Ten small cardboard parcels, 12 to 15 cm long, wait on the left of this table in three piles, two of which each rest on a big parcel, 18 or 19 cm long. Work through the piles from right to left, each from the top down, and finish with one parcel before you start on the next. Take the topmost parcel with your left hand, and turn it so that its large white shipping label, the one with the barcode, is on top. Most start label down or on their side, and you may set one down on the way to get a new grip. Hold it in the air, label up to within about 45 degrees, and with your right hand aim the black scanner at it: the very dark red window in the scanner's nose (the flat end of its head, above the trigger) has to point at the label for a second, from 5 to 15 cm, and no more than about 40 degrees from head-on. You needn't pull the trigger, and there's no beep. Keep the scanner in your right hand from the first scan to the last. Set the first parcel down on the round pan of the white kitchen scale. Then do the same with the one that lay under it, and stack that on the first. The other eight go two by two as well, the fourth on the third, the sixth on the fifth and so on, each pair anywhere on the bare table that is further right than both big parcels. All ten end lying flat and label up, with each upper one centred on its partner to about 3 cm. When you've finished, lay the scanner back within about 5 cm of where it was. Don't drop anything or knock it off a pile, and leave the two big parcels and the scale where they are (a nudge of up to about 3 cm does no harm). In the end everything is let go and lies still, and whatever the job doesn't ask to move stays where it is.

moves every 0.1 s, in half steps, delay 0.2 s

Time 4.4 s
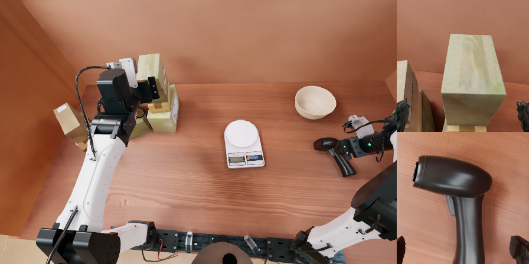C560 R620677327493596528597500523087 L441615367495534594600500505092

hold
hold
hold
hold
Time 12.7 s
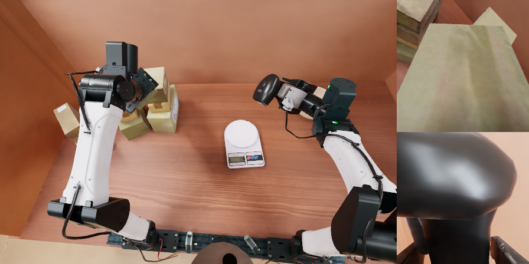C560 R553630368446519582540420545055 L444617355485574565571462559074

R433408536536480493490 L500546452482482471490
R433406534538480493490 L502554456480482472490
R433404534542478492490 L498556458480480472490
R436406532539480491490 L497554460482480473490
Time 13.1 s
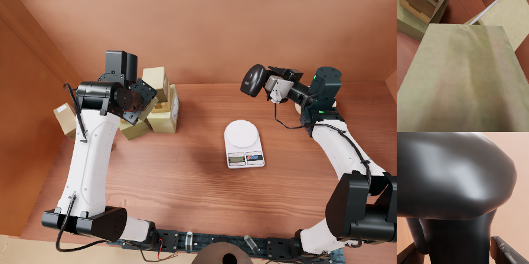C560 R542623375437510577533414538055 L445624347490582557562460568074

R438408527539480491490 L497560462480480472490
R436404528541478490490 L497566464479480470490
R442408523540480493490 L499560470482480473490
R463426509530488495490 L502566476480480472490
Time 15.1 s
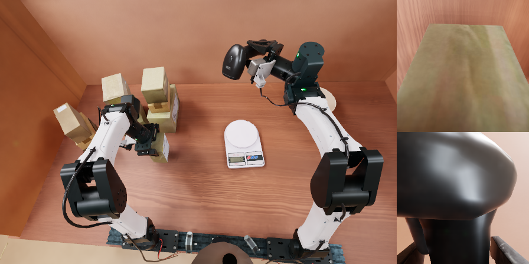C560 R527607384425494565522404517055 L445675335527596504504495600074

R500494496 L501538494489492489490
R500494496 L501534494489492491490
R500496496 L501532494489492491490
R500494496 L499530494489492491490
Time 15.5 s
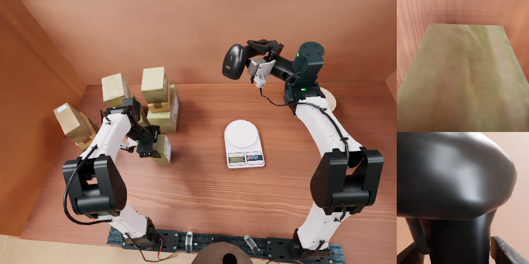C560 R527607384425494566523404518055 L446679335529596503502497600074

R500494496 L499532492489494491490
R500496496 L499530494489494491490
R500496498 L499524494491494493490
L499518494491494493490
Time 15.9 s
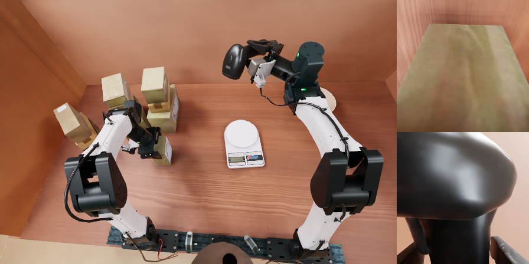C560 R527607384425494566523404518055 L446682335530595502501498600074

L499514492491494493490
L499512494493494493490
L499512494493494493490
L499512494493496493490
L500510496494496495490
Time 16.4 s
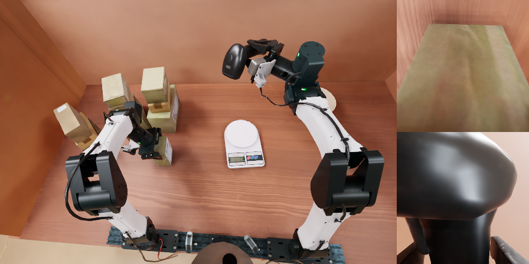C560 R527606383425494566523404517055 L446683335531595501499499600074

L502508496496498496490
hold
hold
hold
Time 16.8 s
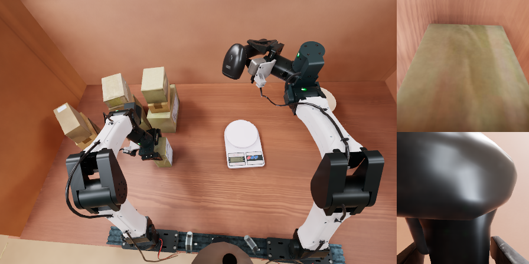C560 R527606383425494566523404517055 L446684334533594500498501600074

hold
L498500500500500500520
L498500500500500500519
L500500500500500500512
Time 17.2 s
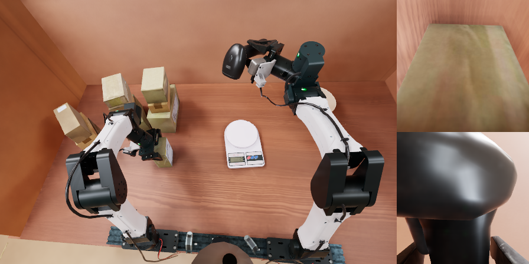C560 R527606383425494566523404517055 L446684334533594500498501600080

hold
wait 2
L500472504
L499446506
L499426514503500514500
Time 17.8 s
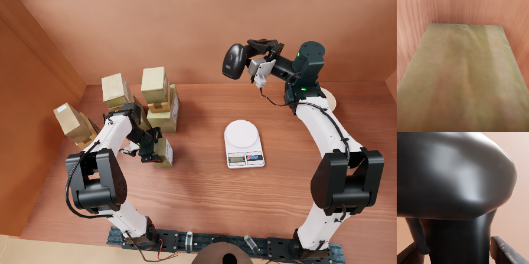C560 R527606383425494566523404517055 L446684334534594498498503600091

L500420522508502527500
L497422516509500539500
L497420512510502547500
L493416509510500549500
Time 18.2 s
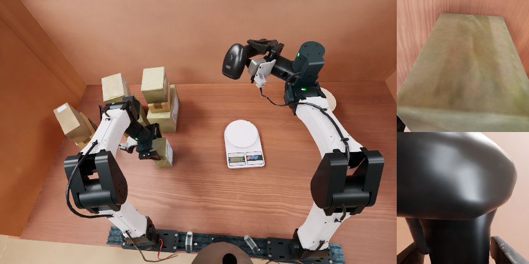C560 R527606383425494566523404517055 L447674334527596495498506600091

L489410511514500551500
L487430511519542536500
L485454513520586522500
L485470507517624513500
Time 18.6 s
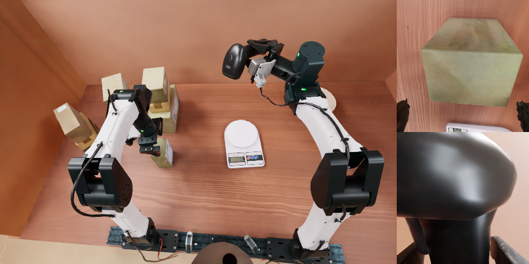C560 R527606383425494566523404517055 L448665334506600494507505600091

L491472507517646507500
L495472506514658503500
L497472506514664503500
L499472506514666501500
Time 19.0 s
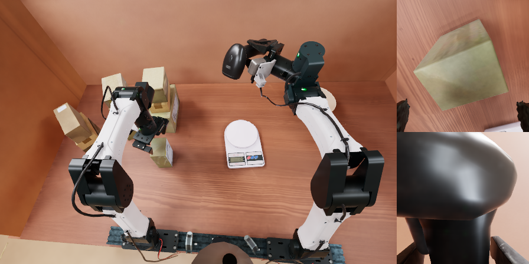C560 R527606383425494566523404517055 L446665334503600495558502582091

L499472506514668501500
L499472506514668501500
L499472506514668501500
L501472506514668501500
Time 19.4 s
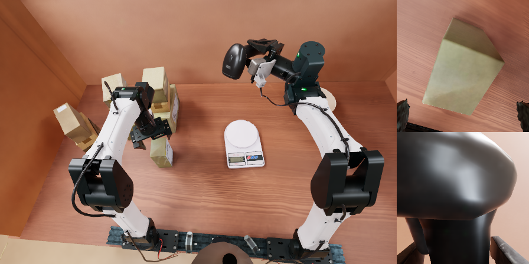C560 R527606383425494566523404517055 L446665333504600496598497518091

L501472506514668501500
L501472506514668501500
L501472506514668499500
L503472506512670499500
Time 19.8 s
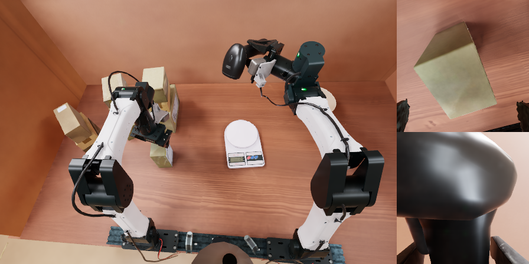C560 R527606383425494566523404517055 L445665333505600495582493444091

L503472506512670499500
L503472508509624511500
L501474508508580523500
L501478508507544538500
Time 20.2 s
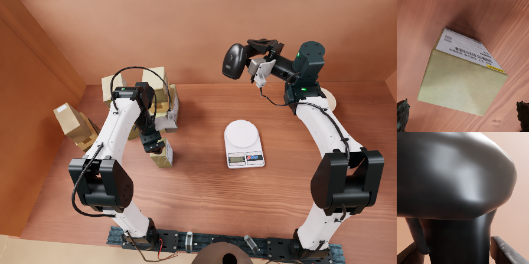C560 R527606383425494566523404517055 L444665333503600493522493403091

L495482508506524546500
L489488511506512552500
L485496515507506556500
L485502515508502547500
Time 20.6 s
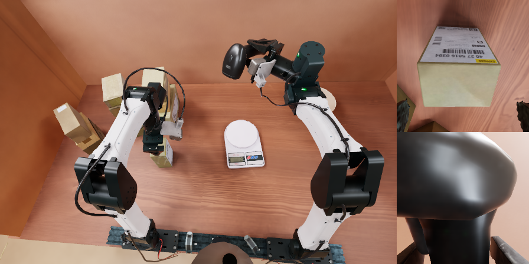C560 R527606383425494566523404517055 L446664333484598493504494400091

L487502513509500537500
L487502509509500529500
L489508507504500526500
L492512505502502524500
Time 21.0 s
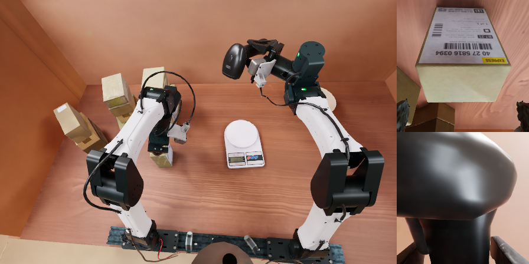C560 R527606383425494566523404517055 L444666334465594495504496400091

L496510504504502518500
L496502504503502514500
L499496506505502510500
L499496506505502508500
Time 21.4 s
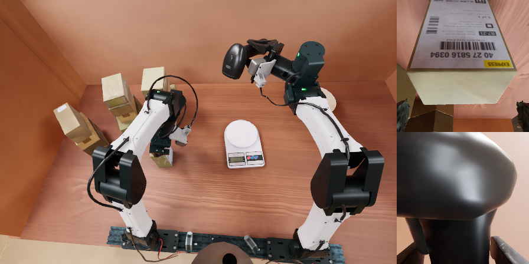C560 R527606383425494566523404517055 L443668333458591494505495400091

L501496506504504506500
L503496506503504506500
L502498504
hold
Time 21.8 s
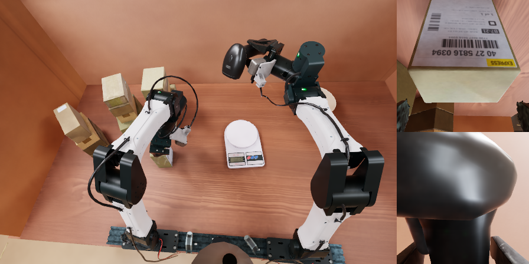C560 R527606383425494566523404517055 L443668334456590495504496400091

hold
hold
hold
hold
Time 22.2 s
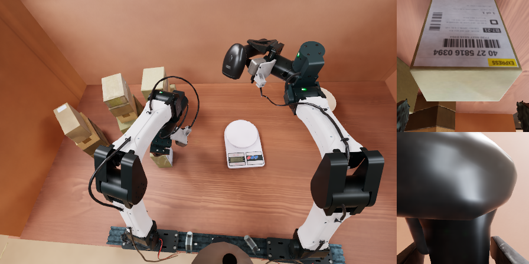C560 R527606383425494566523404517055 L443667334455589495504497400091

L496500500504500500500
L492502501508500501500
L492502497506500501500
L492496495
L496494496
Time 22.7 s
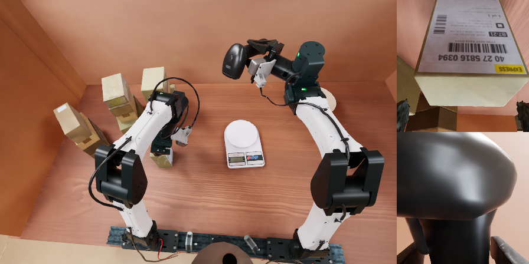C560 R527606383425494566523404517055 L443670334454589496503498400091

L496498496
L496502494
L496502494
L496506494
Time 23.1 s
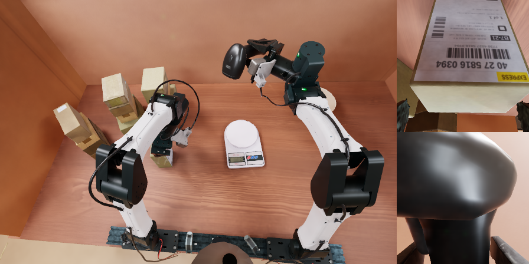C560 R527606383425494566523404517055 L443671335454589497503498400091

L496510494
L496526494
L496540494
L495550492
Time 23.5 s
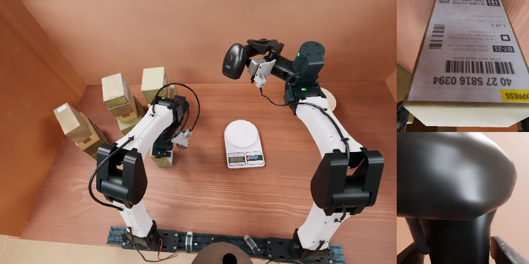C560 R527606383425494566523404517055 L443675335454589498503499400091

L495556490
L495536490
L495518490
L497506494498500500469
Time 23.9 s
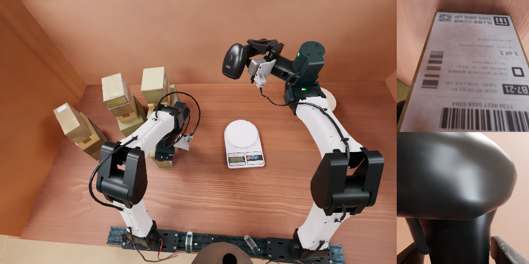C560 R527606383425494566523404517055 L443684334455589499503501400092

L498504496498500500469
L498504496498500500483
L498502496498500500484
L498504496498500500484
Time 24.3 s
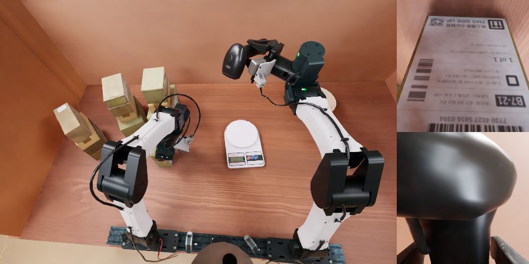C560 R527606383425494566523404517055 L443684334454589499503501400078

L498472496
L498442496
L500440504
L512448521517492483490
L515460517522482470490
L529458512525476460490
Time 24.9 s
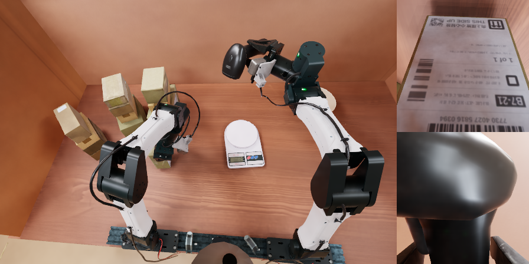C560 R527606383425494566523404517055 L442680333454589495503497400078

L537452511528472453490
L549452510528470451490
L555454507526470450490
L559454505524470450490
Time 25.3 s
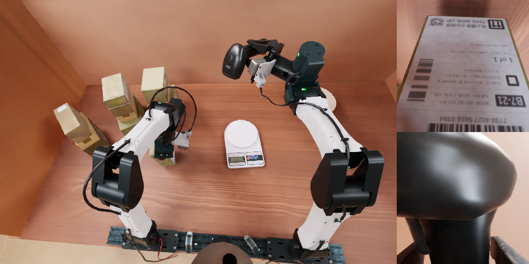C560 R527606383425494566523404517055 L446677333469595499515504401078

L558454503524468448490
R492502495500498498490 L556452501522468448490
R481504492500496500490 L554452497520468448490
R471506488500494500490 L552452496520468448490
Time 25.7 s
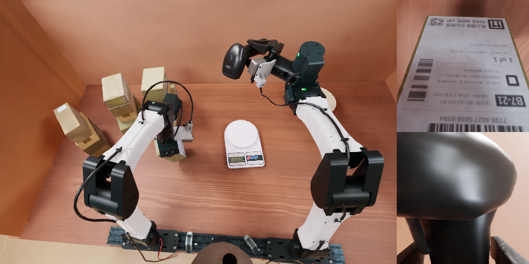C560 R527606383425494565523404517055 L455674334490599507530509405078

R465508485500492500490 L552450494520468448490
R462512483500492500490 L549448492518468448490
R460516481500492498490 L549446492518468448490
R458522479498490498490 L551446492518468448490
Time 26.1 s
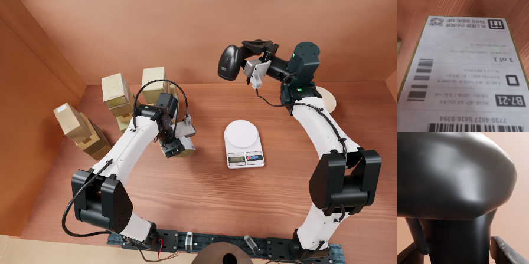C560 R521606382422493562522404517055 L463669334512598518548510413078

R456526478498490498490 L551446492518470448490
R456528478498490498490 L555444491516470448490
R456528478498490498490 L557446489516470448490
R456526478498490498490 L559446489516470448490
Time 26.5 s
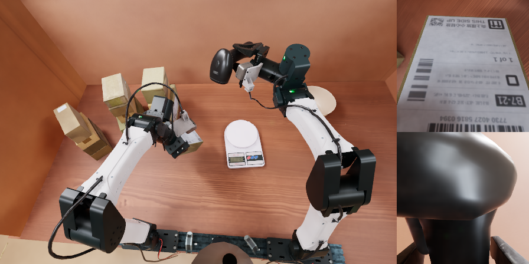C560 R514607379419493558521404518055 L468665334527592530561508421078

R456528478498490498490 L561448485514472451490
R460528479498492498490 L553450485512474453490
R464530481496492498490 L541454486510478457490
R471530484496494498490 L531458489509480463490
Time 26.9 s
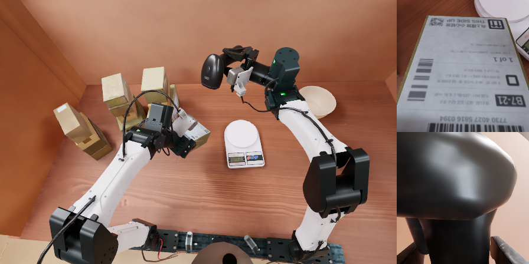C560 R507607376416493553520404519055 L476661335540580544573501432078

R477528488 L525458492507486469490
R481528492496496498490 L519458492506490475490
R485528491 L514456495506494479490
R485528493498496498490 L514454497506496479490
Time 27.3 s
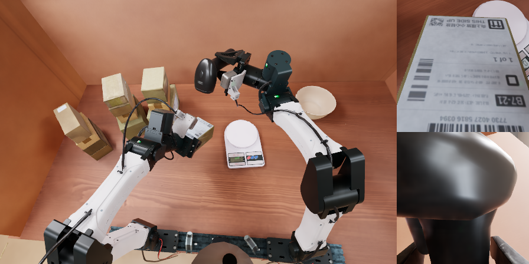C560 R502608374414493550519404520055 L480658335545573551580492440078

R485530493 L514452497508496481490
R485532493 L514454497508496481490
R490534497494498499490 L512460495509500485490
R494532499494498499490 L509466493507502489490
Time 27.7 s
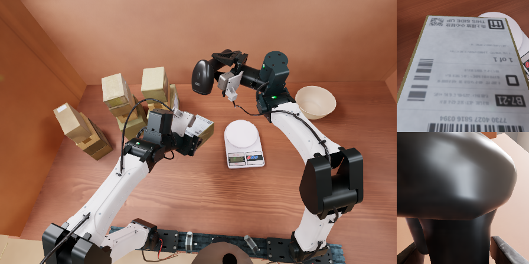C560 R499608373413492548519404519055 L480655335547570554582489444078

R498530500 L509470491507504491490
R500530502494500499490 L509470491507504491490
R500530502 L509470491507504491490
R500532502494500499490 L509470493507504493490
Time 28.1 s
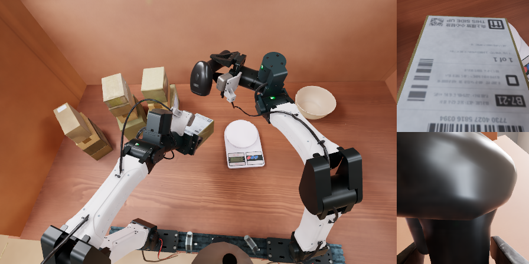C560 R499608372413492548519404519055 L480655335547569555582488444078

R500526502 L508474495505504494490
R500518502 L506484497504504496490
R500510502 L504490500
R500510502 L502490502
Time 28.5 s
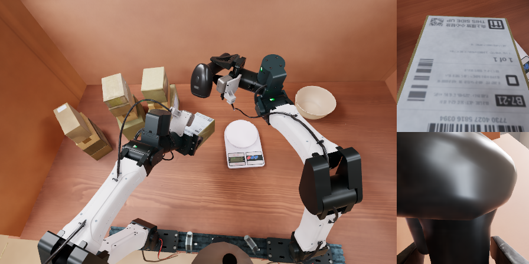C560 R499611372413493548519404521055 L481653334550566555581487443078

R500506502 L500492502
R500506502 L500494502
R500504502 L500494502
R500504502 L498494502
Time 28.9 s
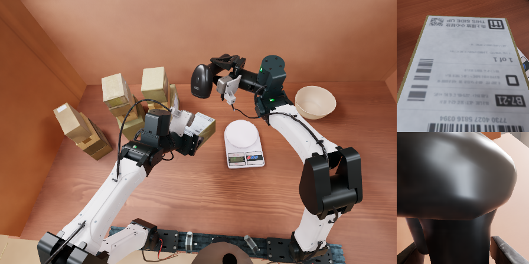C560 R499612372413494548519404521055 L482652334551566555581486442078

R500504502 L498494504
L498496504
L500496504
L500496502
L500496502
L500496502
L500496502
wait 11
R523494512 L523514512504498498490
R546488522 L548528522510498495490
R544486522 L545544514
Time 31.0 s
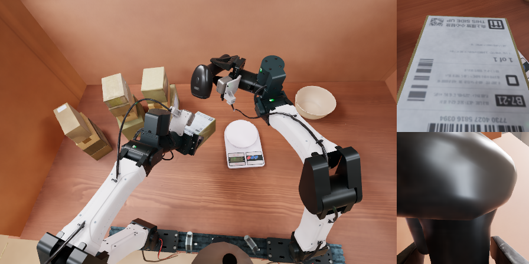C560 R500613373412494548518404522055 L485648337553560560580489441078

R558470525504506500490 L543582506490496501490
R560458523504510502490 L547590514492494501490
R566450522506514501490 L558590517494494501490
R552454516506510501490 L535584505490494503490
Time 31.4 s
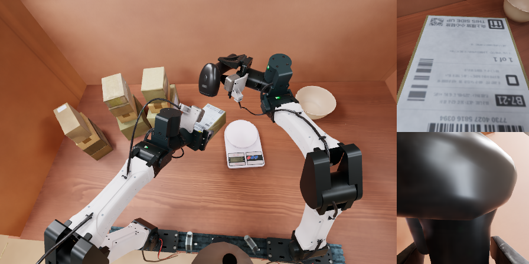C560 R509614377414496551519404523055 L496651341557552563578489438078

R547454514506510501490 L531586507490492505490
R547450512508510501490 L538582517496494504490
R555448513508512499490 L552592522496496504490
R545452510506510499490 L531590509491496507490
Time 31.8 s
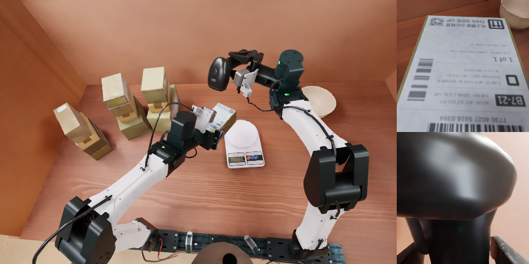C560 R515613380417496555520404522055 L504655345559548565578490438078

R541452507508508499490 L529586512493496509490
R537450505510508499490 L538576519499496508490
R543450506510510499490 L550586526501498510490
R534452503510508499490 L534570519499498508490
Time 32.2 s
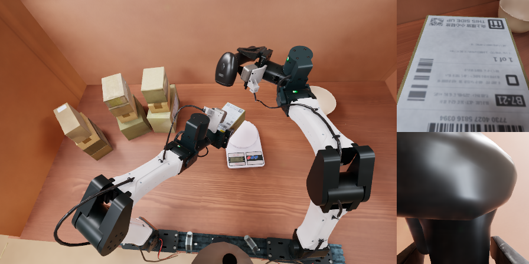C560 R522611383420497560521405522055 L513665349559547566577492437078

R522454500510506499490 L536556523503500508490
R510454495510502499490 L547548528509502509490
R508456495510502499490 L557556529509504511490
R507456493510502499490 L540560517505504514490
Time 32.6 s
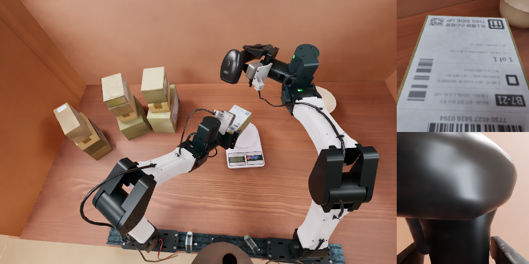C560 R525611383421496561521405522055 L521672354559545567576495436078

R508456495510502499490 L517564509501502512490
R505462494510502499490 L504560506501500508490
R505472494508502499490 L502562502499498508490
R503482494 L498566498497498508490
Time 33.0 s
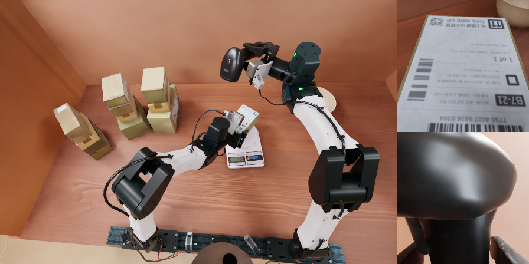C560 R525608384421495561521404520055 L526677356560544567575498434078

R503484494 L496564494497498508490
R501484494 L493562491495500508490
R501484494 L491564489493500511490
R499486494 L491568487493500511490
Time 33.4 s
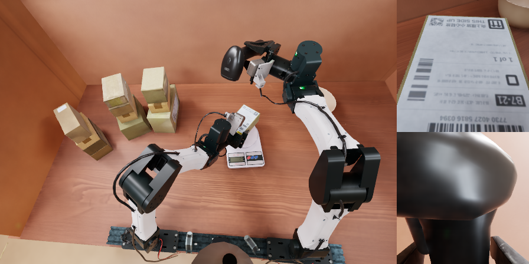C560 R526607383421495562521404519055 L527680357560542568575498434078

R500488496 L491568485493500511490
R500494498 L489570483491500511490
L487566483491500511490
L486560481491500511490
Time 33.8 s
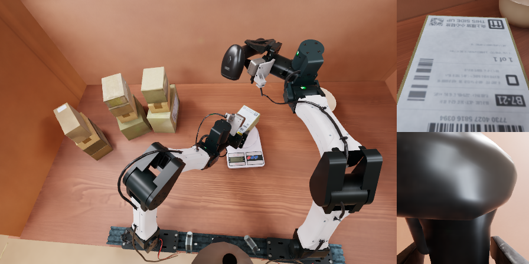C560 R526605383421494561521404517055 L527682358560541568575499434078

L486558481491500511490
L486556481491500511490
L486556481491500511490
L486556481491500511490
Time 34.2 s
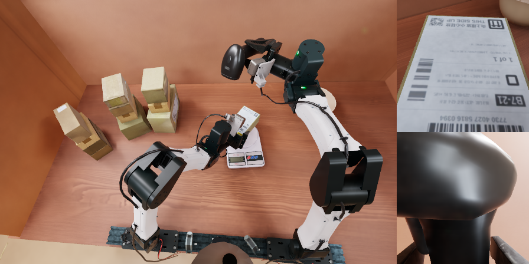C560 R526605383422494562521404517055 L527683358560542568575499434078

L489546485493500511490
L493526491497500506490
L498508498
hold
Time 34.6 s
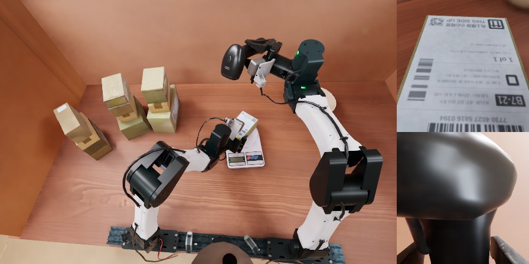C560 R526605383422494562521404517055 L526689355559546567575499434078

hold
hold
L498502500500500500516
L500500500500500500516
L500500500500500500511
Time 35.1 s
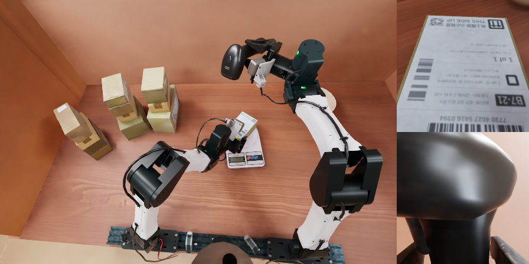C560 R526605383422494562521404517055 L526689355558546567575500434086

L500500500
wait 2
L500466500
L500432500
L500378504
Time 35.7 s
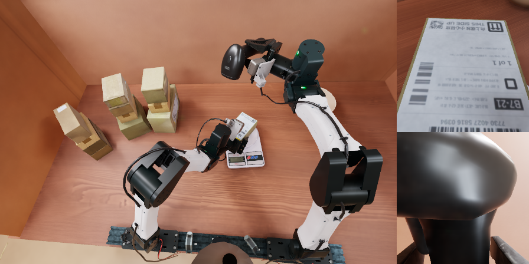C560 R526605383422494562521404517055 L525691355557548566575500434092

L509360515513500489500
L514326525519500484500
L482364526515492487500
L450388528515486487500
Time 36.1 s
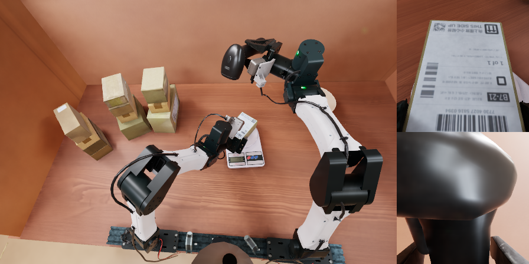C560 R526605383422494562521404517055 L524681354556553564575500434092

L430402532515482487500
L436432526511484491500
L431446514507482493500
L426450506507480493500
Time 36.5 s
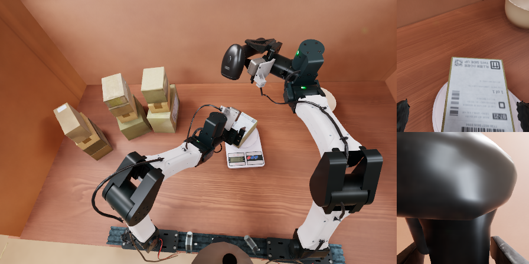C560 R526605383422494562521404517055 L518669357554546570579500439092

L410438508509474491500
L429440510509478491500
L428440508507478491500
L422446503505478492500
